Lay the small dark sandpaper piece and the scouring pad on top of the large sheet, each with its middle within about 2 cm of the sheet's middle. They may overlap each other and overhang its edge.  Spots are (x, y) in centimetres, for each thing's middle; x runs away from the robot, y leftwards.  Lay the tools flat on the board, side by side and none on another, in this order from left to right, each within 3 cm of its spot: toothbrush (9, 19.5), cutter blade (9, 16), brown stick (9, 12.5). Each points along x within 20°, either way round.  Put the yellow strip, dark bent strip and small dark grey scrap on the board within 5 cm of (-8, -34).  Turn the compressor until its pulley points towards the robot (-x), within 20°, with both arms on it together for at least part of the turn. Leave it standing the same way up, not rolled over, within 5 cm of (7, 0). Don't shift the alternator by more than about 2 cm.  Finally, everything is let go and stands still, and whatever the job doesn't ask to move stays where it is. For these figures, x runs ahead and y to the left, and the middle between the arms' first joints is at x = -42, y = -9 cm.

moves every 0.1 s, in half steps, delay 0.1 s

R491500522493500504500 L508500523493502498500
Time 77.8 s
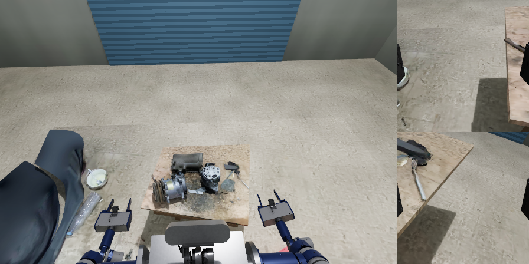C547 R593768386496535594595471514086e614754247 L392768376494535594600504505086e398756236

R481502545484500509500 L517498547487504498500
R466498578475500518500 L531490583476506498500
R452492604467500523500 L541484609469510496500
R431468599461500520500 L557462611465512497500
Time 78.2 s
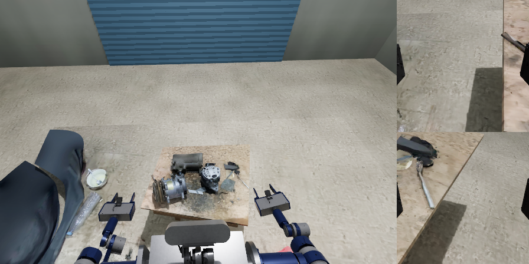C547 R588768398493548587597483518086e611762269 L396768389497549587600502502086e392763259

R411452586460496516500 L573450602460512499500
R399432550463494507500 L587426572465512500500
R393424517465492500500 L598412543466512502500
R390420493470488495500 L608418525470512503500
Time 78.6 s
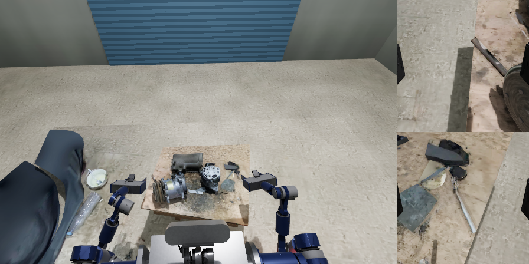C547 R569759412486571568597498522086e597760317 L413759406505572569600500493086e392758311

R393418482473488492500 L617424517474512505500
R396426479473488492500 L620442511477510505500
R400426478473488492500 L624450507481510504500
R426444485480492494500 L624458504483510502500
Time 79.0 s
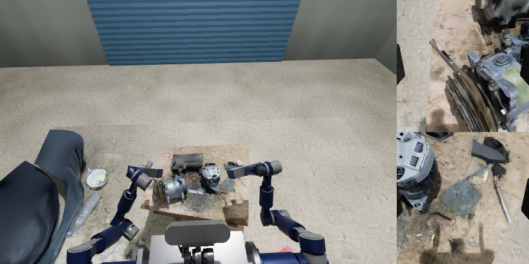C547 R547743409485585550595499530086e580741343 L438746409508585553599500486086e410740338

R451464488489494497500 L617464506484510504500
R475482493494496500500 L586472504489508502500
R494496497 L559480502493504501500
L528488501
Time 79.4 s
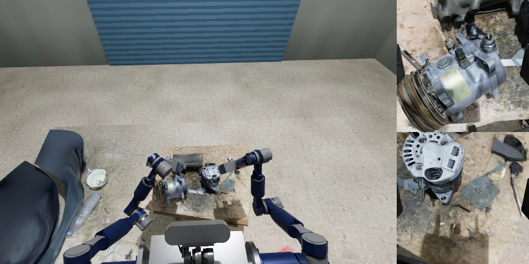C547 R538736407485589543594500533086e571730350 L460740410510590542598499479086e425727345

L506492500
hold
hold
hold
R476508492497496497460 L477512505497510503460
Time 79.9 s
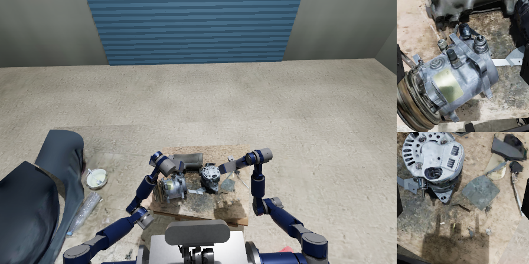C547 R538736407485589543594500533086e571730350 L463740410510591541598499479086e427726345

R457514486497492497460 L456526508494520505460
R427524478496484496460 L424544516490534507460
R402534471492478494460 L399558521486544508460
R389538466492476494471 L392560522484544507471
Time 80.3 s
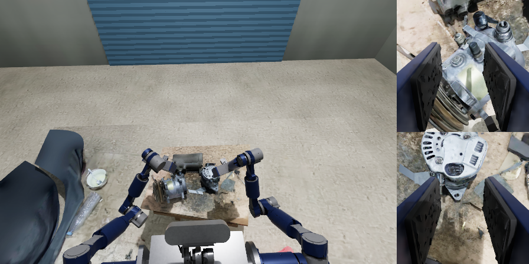C547 R526740403484591539591498542019e566730348 L451747413514593533591501459019e417727346

R385538465492474494492 L393560523484544507491
R385538462489474494500 L420544517488534505500
R387538463492474494500 L444528511491520505500
R385538465492474494500 L473512506497510503500
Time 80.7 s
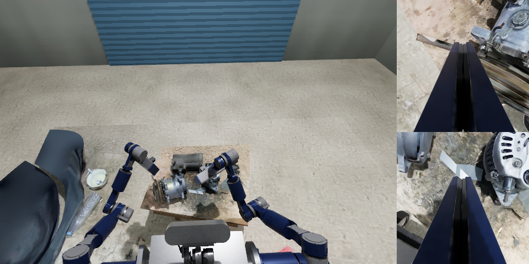C547 R502749396482594528581498558000e554728344 L431758417517597519576500435000e401726348

R384538463492474494500 L493502501
R391536465492476494500 L500500500
R396534468492478494500
R424526475493484496500
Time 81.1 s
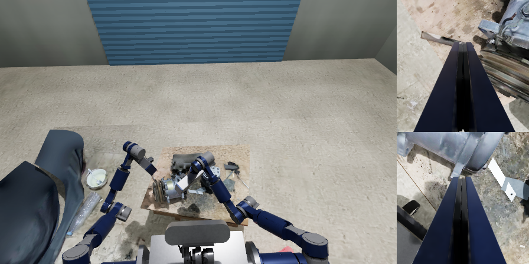C547 R477757388481596519569499572000e542721340 L429759417516597519574500433000e399725348

R450516481496488498500
R476506492499494499500
R496502498
hold
